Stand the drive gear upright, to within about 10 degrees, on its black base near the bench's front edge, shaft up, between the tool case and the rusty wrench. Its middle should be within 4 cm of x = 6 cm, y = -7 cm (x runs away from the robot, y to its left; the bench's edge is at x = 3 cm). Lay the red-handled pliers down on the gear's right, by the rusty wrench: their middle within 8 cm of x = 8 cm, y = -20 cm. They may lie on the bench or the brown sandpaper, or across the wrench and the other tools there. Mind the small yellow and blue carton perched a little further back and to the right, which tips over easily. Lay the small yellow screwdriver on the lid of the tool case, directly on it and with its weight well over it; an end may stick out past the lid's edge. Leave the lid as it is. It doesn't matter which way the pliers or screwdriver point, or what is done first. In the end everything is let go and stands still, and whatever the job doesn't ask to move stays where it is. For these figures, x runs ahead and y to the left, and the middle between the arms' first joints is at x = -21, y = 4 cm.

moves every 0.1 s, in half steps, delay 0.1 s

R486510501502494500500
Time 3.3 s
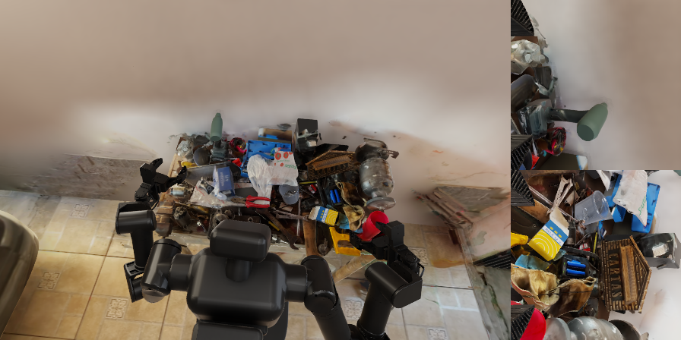C558 R609756348476560577595499531106e589764249 L420756419531527591595501468105e410780295

R469518501502486500500
R436540501504474499500
R414556502505464497500
R397568499507458496500e439496449
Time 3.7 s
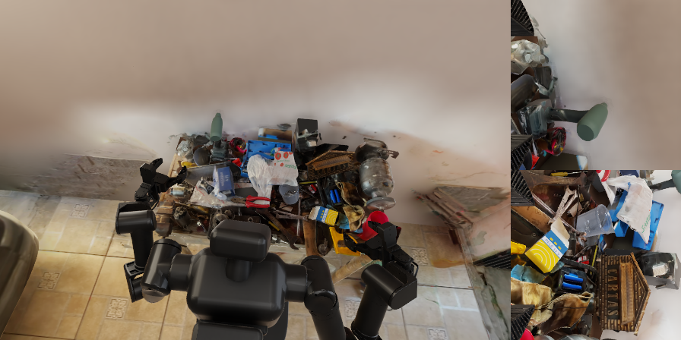C558 R601761349468558575590495543106e583766246 L420756419531527591595501468105e410780295

R393572498508454498500e454480445
R392578495504456499500
R390576495504456499500
R390574495505458497487
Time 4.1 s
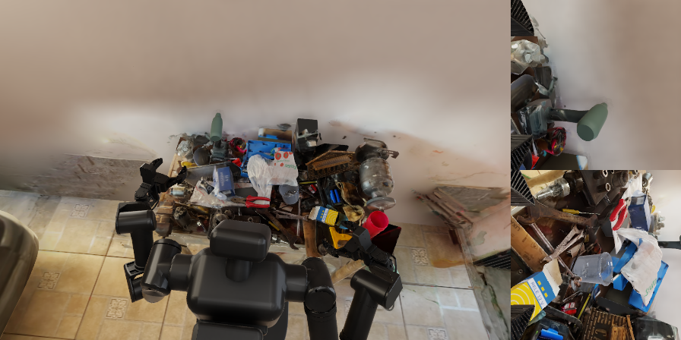C558 R577776349445555563569488571106e574764237 L420756419531527591595501468105e410780295

R389574493506458499487e513472476
R387572492506460499476e528470481
R390576485501460498482
R394570486503462497478
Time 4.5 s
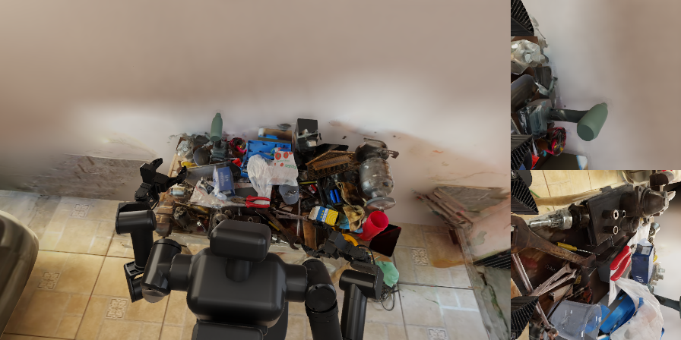C558 R556790348431555548546482587084e576761235 L420756419531527591595501468105e410780295

R399564489504464499485
R424544493504474499486
R448530498502482500492e522502515
R475514500502492500495e516498508
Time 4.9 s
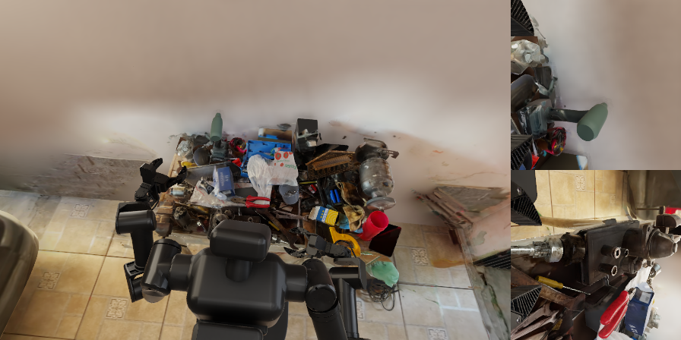C558 R542799346424554536530479593068e579762238 L420756419531527591595501468105e410780295

R492506500
hold
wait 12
R490506502
R479514505
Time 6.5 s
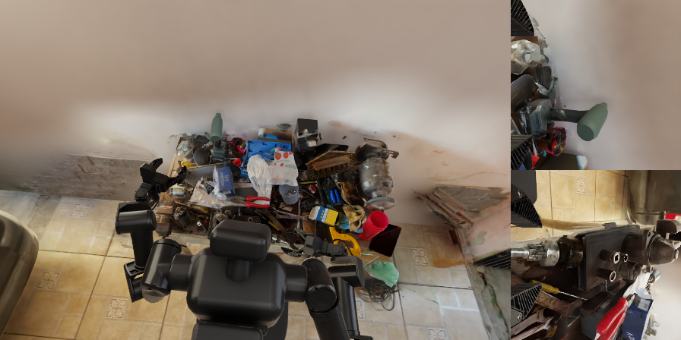C558 R539801347424555535528479594065e580762239 L420756419531527591595501468105e410780295

R463524511
R457528516
R459526516
R466520514
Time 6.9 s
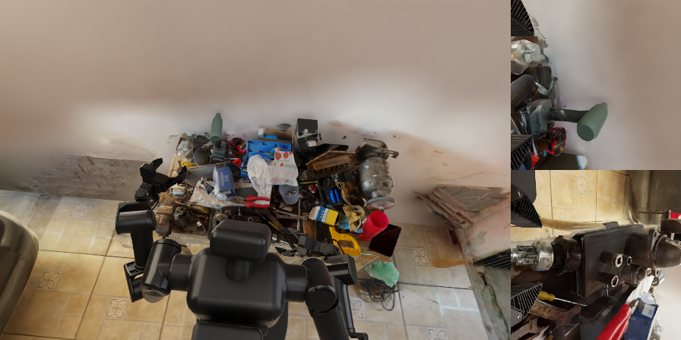C558 R533806348424555535527479594065e579764240 L420756419531527591595501468105e410780295

R476518512
R480516511
R487508507500502502460
R493500506500502502460
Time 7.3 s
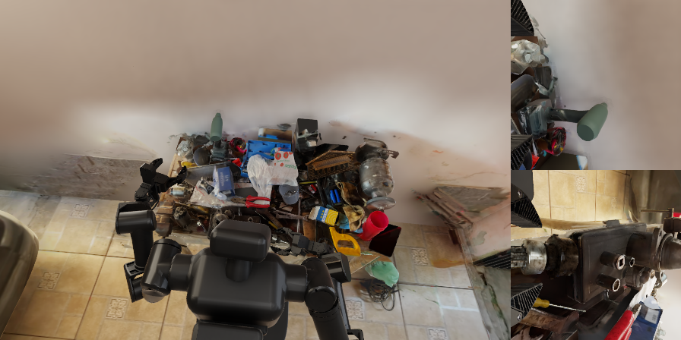C558 R528810350424555535528479594061e578766242 L420756419531527591595501468105e410780295

R499498502500500500460
R500498500500500500460
R500498500500500500460
R500498500500500500460
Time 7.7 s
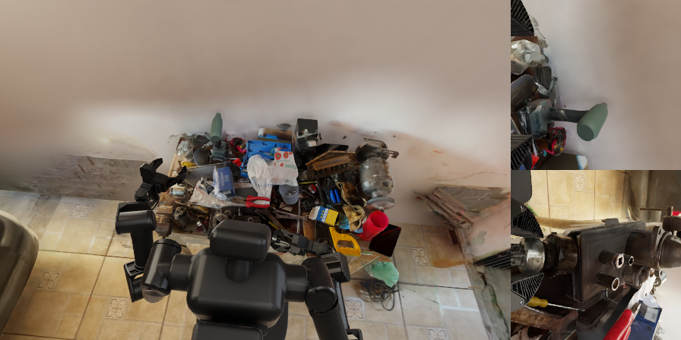C558 R528810351424554535528479594041e578766242 L420756419531527591595501468105e410780295

R500500500
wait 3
R500484500
R500468500
R499448502503494497490
R499438502506490492490
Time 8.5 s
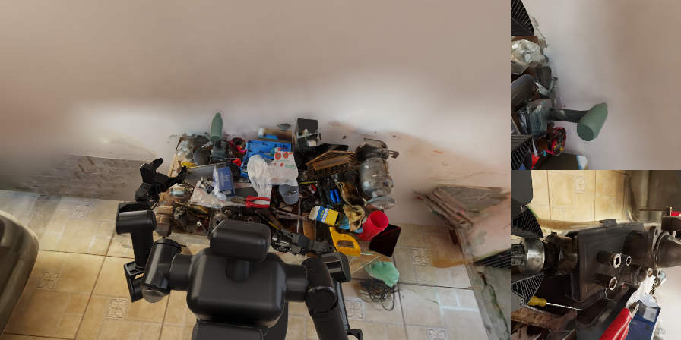C558 R528807350424555534527480594041e579766243 L420756419531527591595501468105e410780295

R500454508514478480490
R500472510520466471490
R500482510522456464490
R498484511523452460490
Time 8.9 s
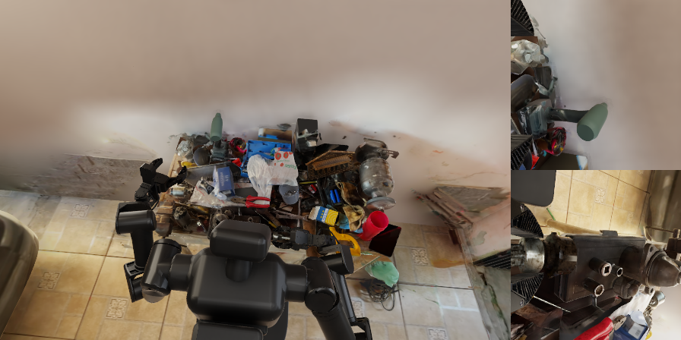C558 R529801350430567524501468595041e589765251 L420756419531527591595501468105e410780295

R499484513525450459490
R496484511525448459490
R498486511527450457490
R498486511529452458490
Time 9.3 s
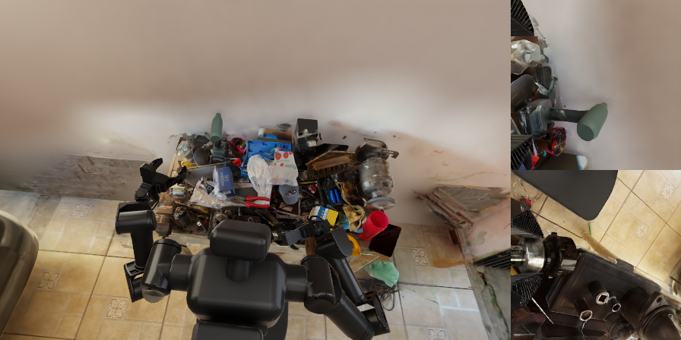C558 R530800352447584514458460582041e601762267 L420756419531527591595501468105e410780295

R496486509529454458490
R498488509531456458490e539470577
R496488509535458457490e532470566
R497492507537458456490
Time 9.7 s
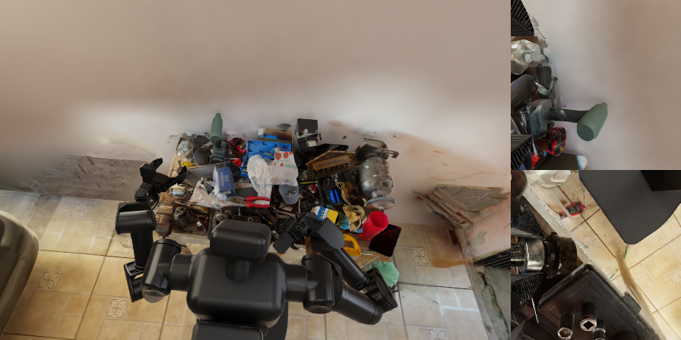C558 R531799353468593519428463559041e608759279 L420756419531527591595501468105e410780295

R493494504540460460490
R495496503542464461490
R494498499542466461490
R491500498545468463490
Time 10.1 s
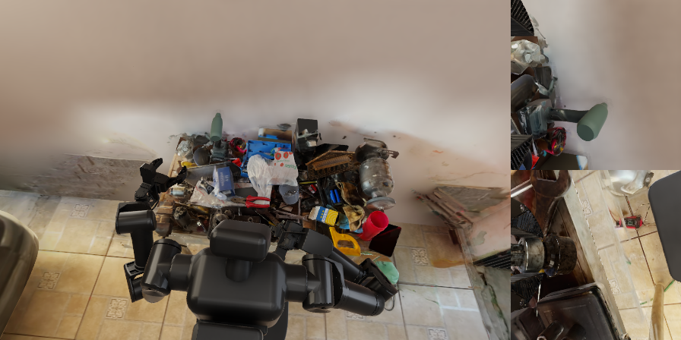C558 R532798355490591541407477528041e609758285 L420756419531527591595501468105e410780295

R491500496541470466490
R489504488536472469490e500500482
R491512486524480480490
R491522479513486487490
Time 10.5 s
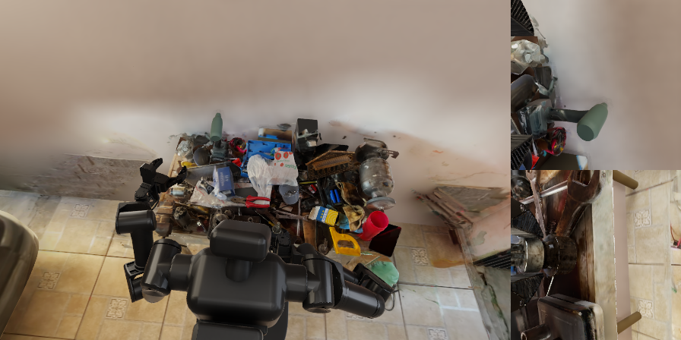C558 R531799356501575566400497504041e608758281 L420756419531527591595501468105e410780295

R496524484505494495490
R497526486
R501520494
R499516496
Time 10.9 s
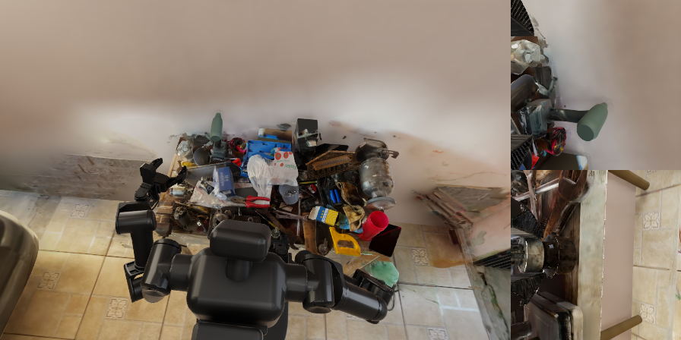C558 R531803353501574568400500501041e609758278 L420756419531527591595501468105e410780295

R500508500
hold
hold
hold
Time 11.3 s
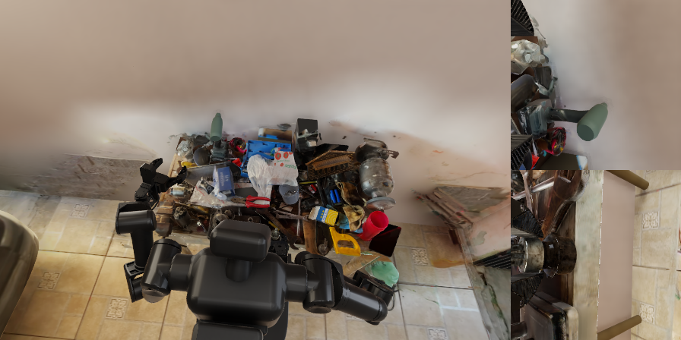C558 R531804353501573568400500501041e609758278 L420756419531527591595501468105e410780295

R500502500500500500531
R500500500500500500531
R502500500500500500528
R500500498500500500513
hold
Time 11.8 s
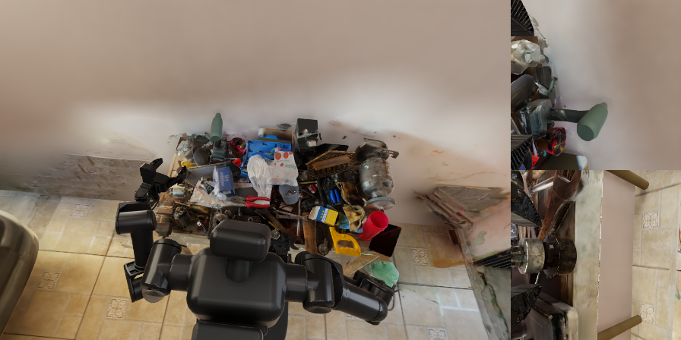C558 R531804353501573568400500501070e609758278 L420756419531527591595501468105e410780295

hold
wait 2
R500484502495496503500
R499468504492492508500
R500442533484484510500
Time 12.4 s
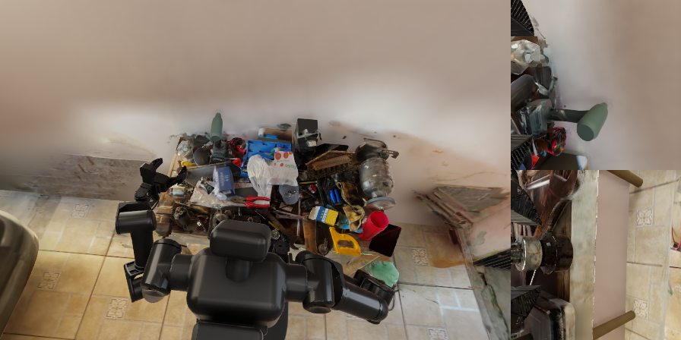C558 R530802352496577564400496498071e610756282 L420756419531527591595501468105e410780295

R495432548470476513500
R495430585464470506491e502472648
R492440605459464501491e472480677
R486460600464458494479e455480677
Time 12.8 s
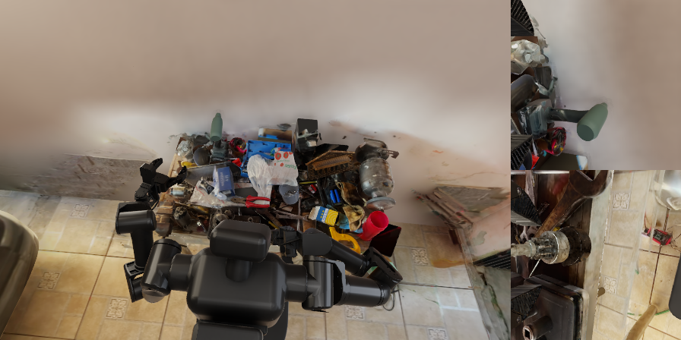C558 R528796357483589542402489484067e612750297 L420756419531527591595501468105e410780295

R487478585472456486483e450466662
R493506557483458479476
R495528532484458477483
R495534522484458477477
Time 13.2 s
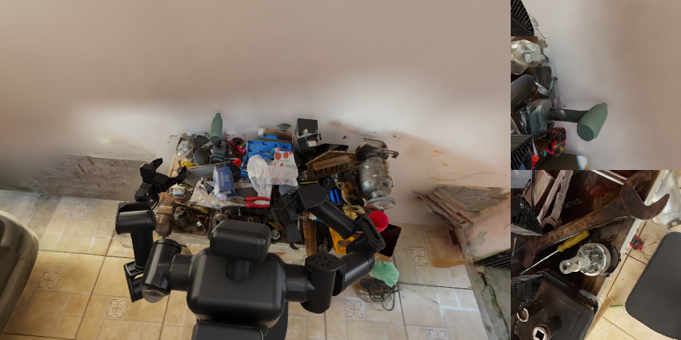C558 R526795369483597518410493456044e603746325 L420756419531527591595501468105e410780295

R494534520486460477484e450452584
R497542515492474483486e466462555
R503548514497486488493
R503546503497494495500
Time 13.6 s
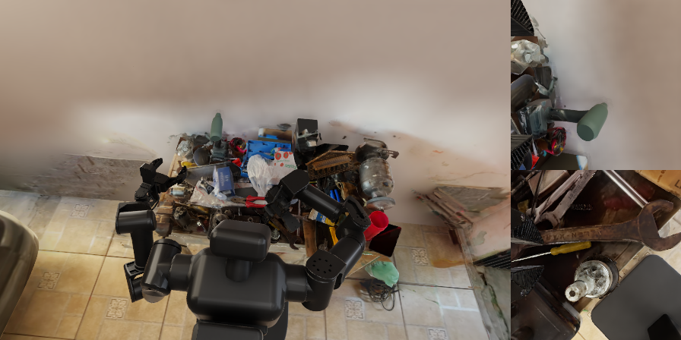C558 R525804372494600508423500436022e593741338 L420756419531527591595501468105e410780295

R498540499
R500524498e504496499
R500508498e507488503
R505496505
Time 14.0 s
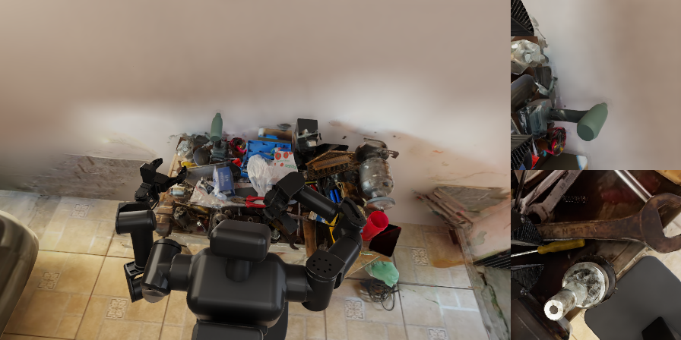C558 R524810371494600506424499435022e591743339 L420756419531527591595501468105e410780295

R503496503
R501498504
hold
hold
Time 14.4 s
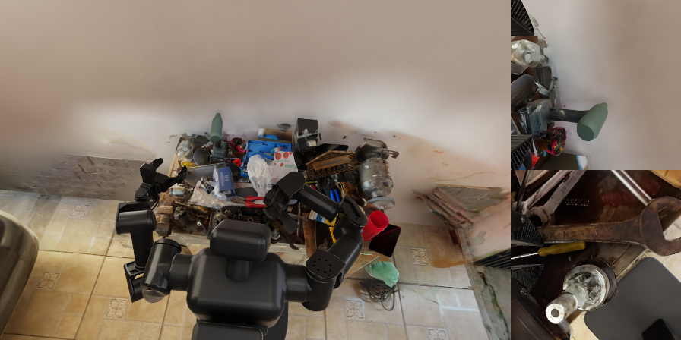C558 R524810372495600506424500435022e592742339 L420756419531527591595501468105e410780295

hold
R500504502
R501510504502500501500
R500512502
R499512496e504496499
R497512497e503492503
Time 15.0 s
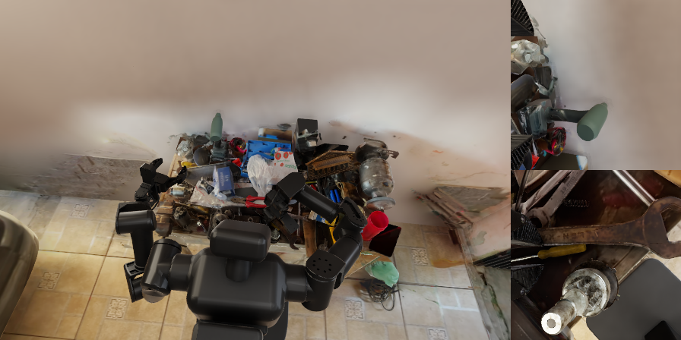C558 R524812372494600507424500436022e592743339 L420756419531527591595501468105e410780295

R498510499
R497508497
R497510497500498500500
R497510495500494500500
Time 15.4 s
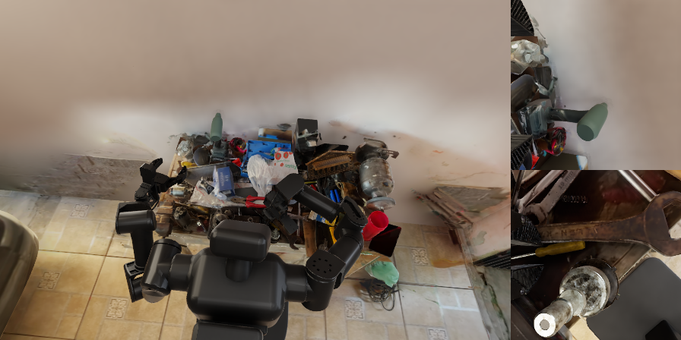C558 R524813372494600507424500435021e592742339 L420756419531527591595501468105e410780295

R497508495500494500500
R497506497500494500500e500486508
R497506497e500484510
R502502500500492498500
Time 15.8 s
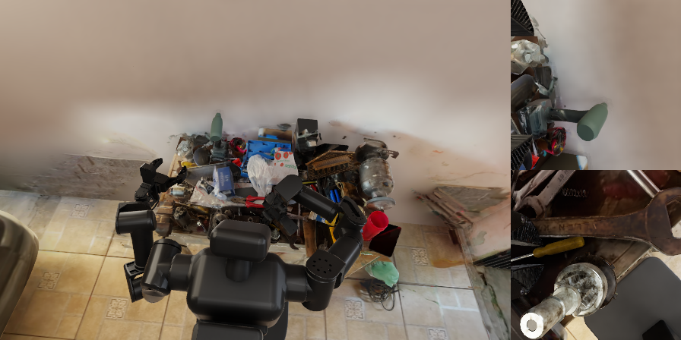C558 R523814371493600507426500432021e592742340 L420756419531527591595501468105e410780295

R499506496500490498500
R498506499502490500500
R497506497500490500500
R500504498500490500478e500484508
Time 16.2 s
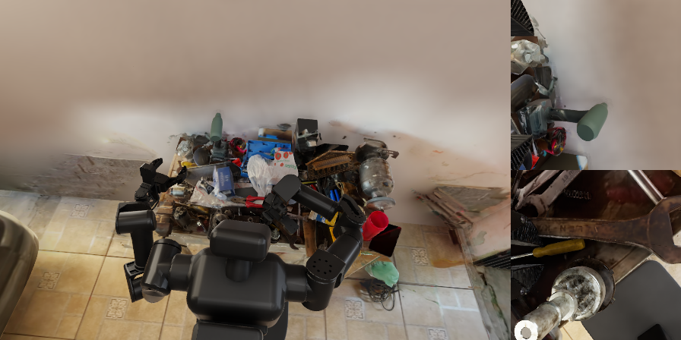C558 R523815371493600507431500427021e591740341 L420756419531527591595501468105e410780295

R502504500500490498478e501478512
R505502497500490498485
R506502499500488498490
R504502499498492500490
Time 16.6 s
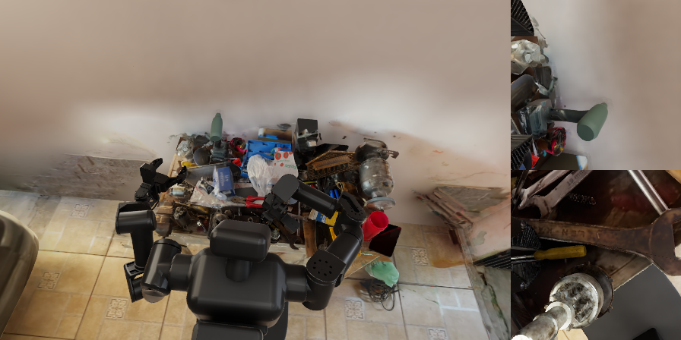C558 R523815371493600506436500423011e591737342 L420756419531527591595501468105e410780295

R501504498498496500490e503486505
R500504498e503484505
R501504498
R501504498
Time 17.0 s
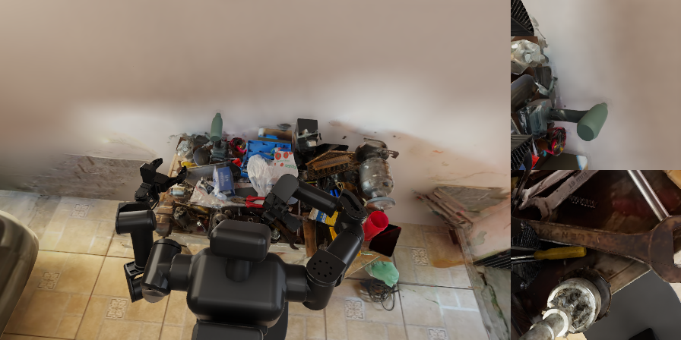C558 R523815371492600506438500422011e591736343 L420756419531527591595501468105e410780295

R501504498
R501504498
R500500500
hold
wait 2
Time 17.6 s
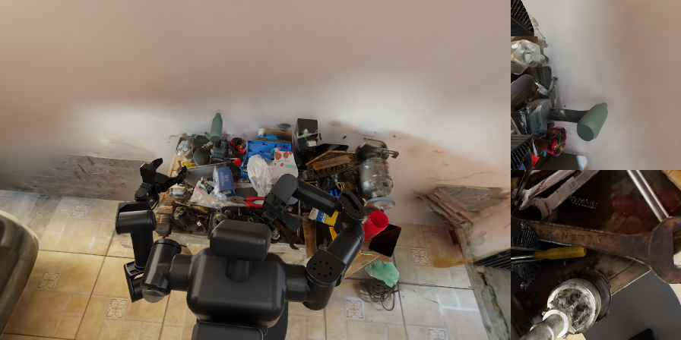C558 R524815372493600506438500422011e591735343 L420756419531527591595501468105e410780295

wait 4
R500488502
R499476504
R500458508500502498490
R502448508497502495490e492434527
R477444505496506493490e474424539
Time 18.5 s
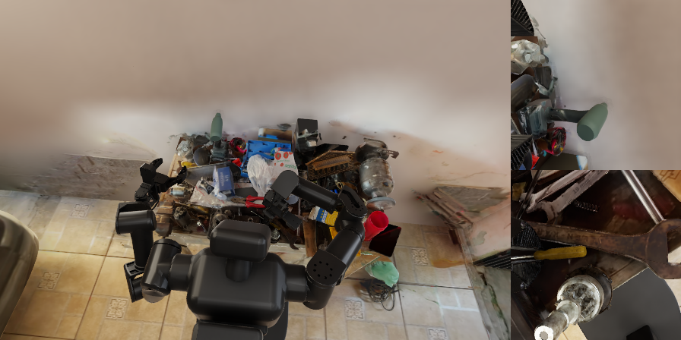C558 R523808371494600503437498422011e589729346 L420756419531527591595501468105e410780295

R458446504498510490490
R452460495494516493490
R459470491493522497490
R476484483493536506490
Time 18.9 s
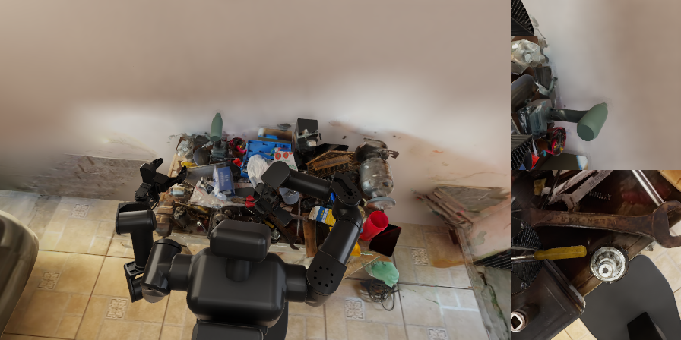C558 R514799370498600498428497430011e586720350 L420756419531527591595501468105e410780295

R488494474493548512490
R497502468490554517490
R494502464490554519490
R495502470494556518490
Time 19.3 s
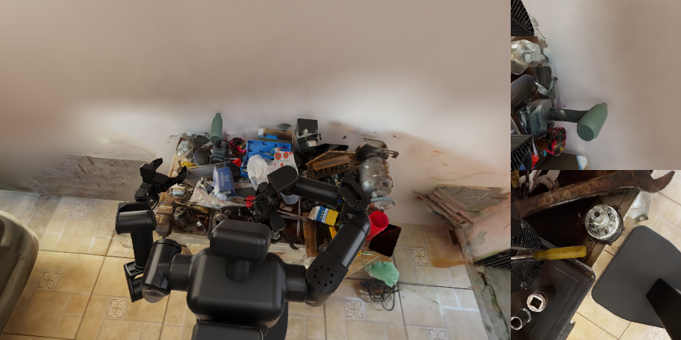C558 R512799366488599496411487457011e593721346 L420756419531527591595501468105e410780295

R494502475498556517490e563544434
R495502479500554518490e558546431
R495504479500554518490
R496506484501546514490
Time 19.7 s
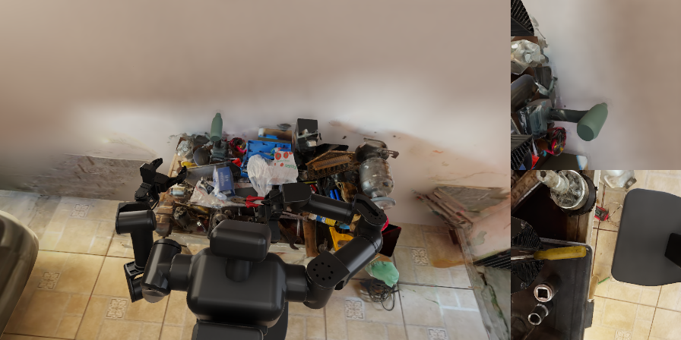C558 R511799362475597502403475496011e605728334 L420756419531527591595501468105e410780295

R496506484503538512490
R496512493504524507490
R495518497505512503490
R497522503506506499490
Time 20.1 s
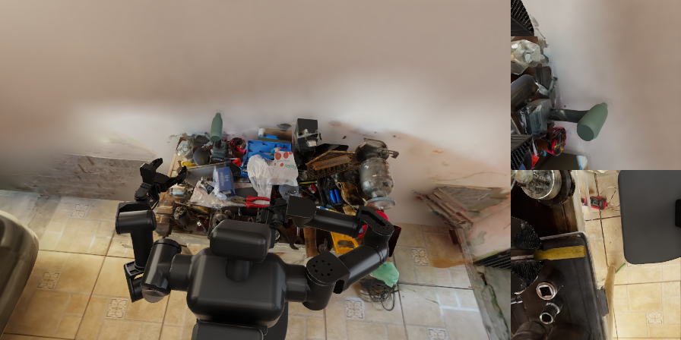C558 R510802362471595512407469518011e610732326 L420756419531527591595501468105e410780295

R494522501506504499490
R496512499
R497504497
hold
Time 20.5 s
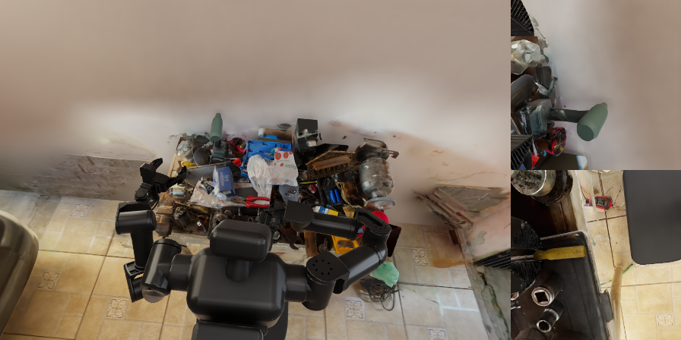C558 R510804362472595515407469519011e609734326 L420756419531527591595501468105e410780295

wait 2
R500498500500500500514
R500498500500500500508
R500498500500500500506
hold
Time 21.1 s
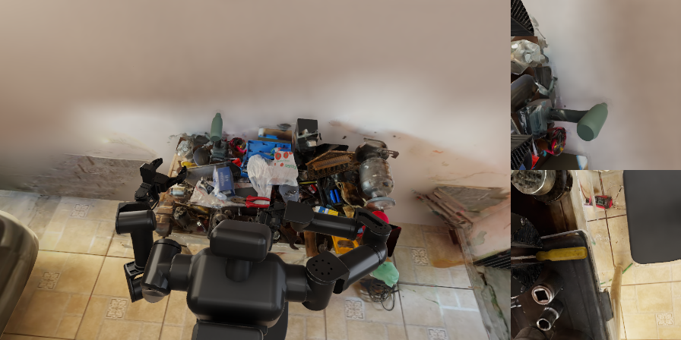C558 R510804362472595515407469519018e609734326 L420756419531527591595501468105e410780295

hold
hold
R502484500
R504468499
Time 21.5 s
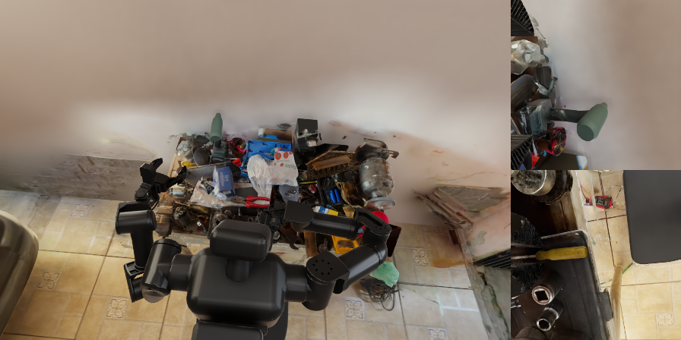C558 R510804361472595514407470519018e609733326 L420756419531527591595501468105e410780295

R504444507504490499500
R503432514504480499500
R502422524508460498508
R504418534509446496508
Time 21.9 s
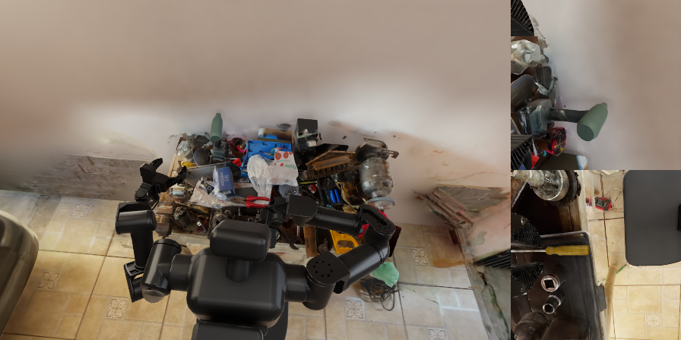C558 R510794361471595511405470508018e609729328 L420756419531527591595501468105e410780295

R504430542511438493508
R501446547511434493505e452478558
R500468545509434494500e440492561
R496482546509436496500
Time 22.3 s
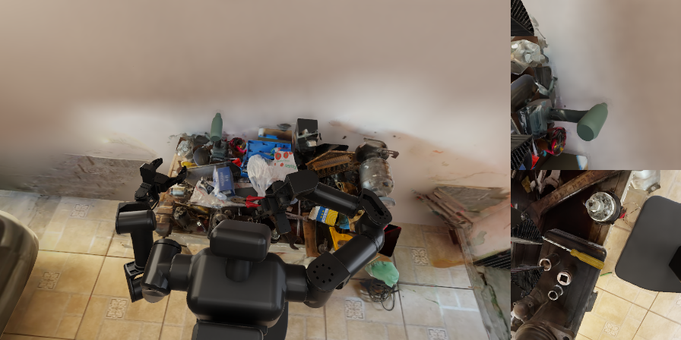C558 R511783366472596503411476462027e603722338 L420756419531527591595501468105e410780295

R496490544509436494500
R498490544508434492500
R497490542506434492500
R496488542507434494500
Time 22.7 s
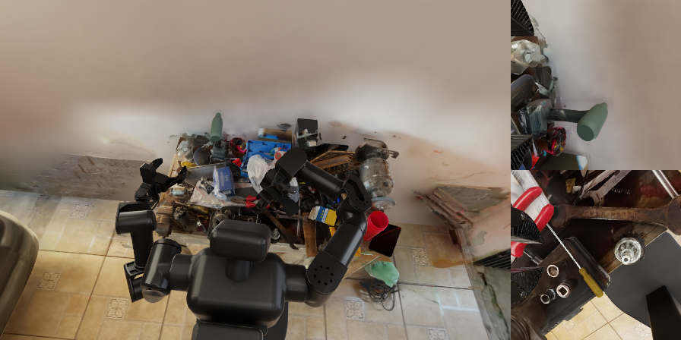C558 R511782374478597494443482420027e587717350 L420756419531527591595501468105e410780295

R497484542509438494500
R506484544510428491500e473382508
R510482541508428490500e476386502
R510474541508432490500e479386497
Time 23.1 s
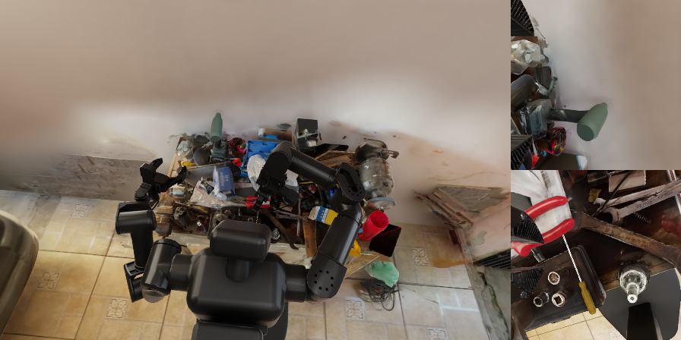C558 R510783378480598493459485410027e581707354 L420756419531527591595501468105e410780295

R512470532506444490500e483406496
R515472519504456491500e488430494
R514480507502472491500e493458496
R508494500501492496500
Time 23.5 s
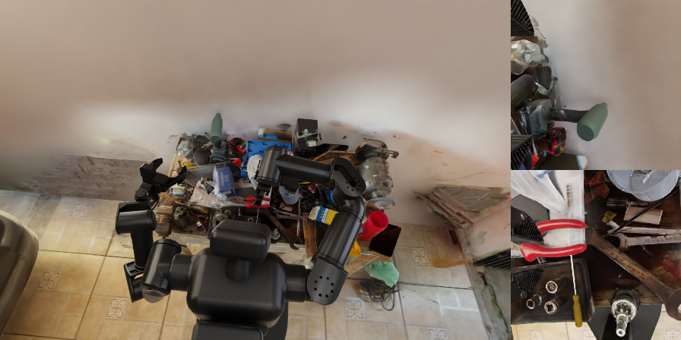C558 R511779383486599491484489402027e579696354 L420756419531527591595501468105e410780295

hold
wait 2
R502512500499502494500
R501522498499502488500
R499536494498502484500
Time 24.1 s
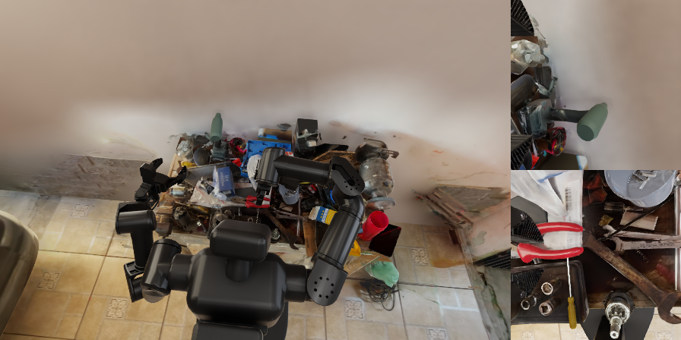C558 R511780383489599491483489402027e577695354 L420756419531527591595501468105e410780295

R499544494496502482500e444486515
R499542494495502489500e457478508
R506530507502502491500
R506524507
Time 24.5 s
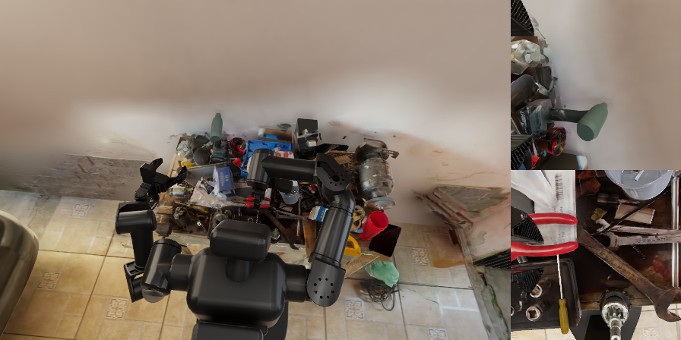C558 R511788382497599490481489402027e569694356 L420756419531527591595501468105e410780295

R500524500
R500516498498500500472e496488499
R500506498500500500472e495482497
R503496503502500500480
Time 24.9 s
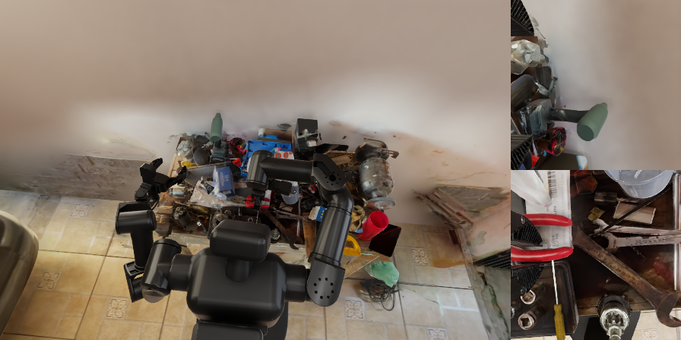C558 R511792382498599489481489402019e568695357 L420756419531527591595501468105e410780295

R501498504500500500483
R500498502500500500483
R500498502500500500483
hold
